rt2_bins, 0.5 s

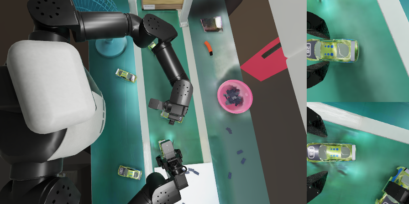R 355 -195 46, -7 25 -97, 96 29 0, 74. L 404 6 34, 5 -2 -100, 34 94 0, 51. Camera 284 -103 948, 1 21 -98, 100 -5 0

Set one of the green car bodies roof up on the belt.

0 126 129 121 128 128 128 50 124 129 125 128 128 128 230
